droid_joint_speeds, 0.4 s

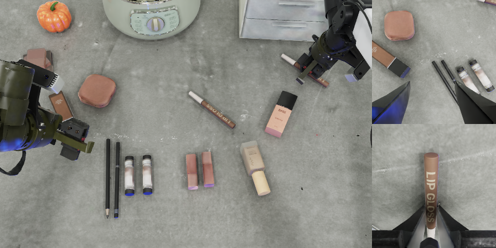R joints -1 139 120 -54 -7 133, 540 -297 16, 24 11 -96, -71 69 -10, 12. L joints -19 75 61 -44 3 7, 311 183 161, 46 -23 -86, -44 -90 1, 50. Camera 21 -10 703, 48 0 -88, -1 -100 0

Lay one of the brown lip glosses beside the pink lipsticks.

[0.00, -0.03, 0.17, -0.20, 0.00, 0.00, 1.00, 0.12, -0.04, 0.07, -0.06, 0.08, 0.16, 0.42]
